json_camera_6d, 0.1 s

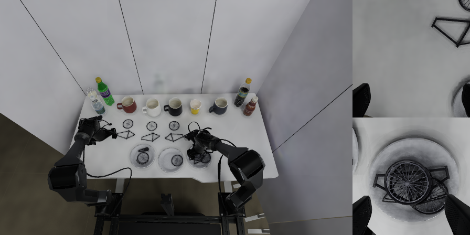R 120 188 1046, 0 45 89, 86 -46 23, 80. L -378 115 1020, -4 37 93, 95 -27 15, 99. Camera 1077, -1 -51 -86
{"right": {"position": [0.120, 0.188, 1.046], "rotation": [-0.513, -0.767, 0.386, 0.858, -0.460, 0.227], "gripper": 0.080}, "left": {"position": [-0.378, 0.115, 1.020], "rotation": [-0.301, -0.890, 0.342, 0.953, -0.266, 0.146], "gripper": 0.099}}

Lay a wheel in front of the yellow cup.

{"right": {"position": [0.119, 0.188, 1.049], "rotation": [-0.623, -0.690, 0.367, 0.782, -0.554, 0.286], "gripper": 0.079}, "left": {"position": [-0.378, 0.115, 1.019], "rotation": [-0.301, -0.889, 0.345, 0.953, -0.265, 0.148], "gripper": 0.099}}
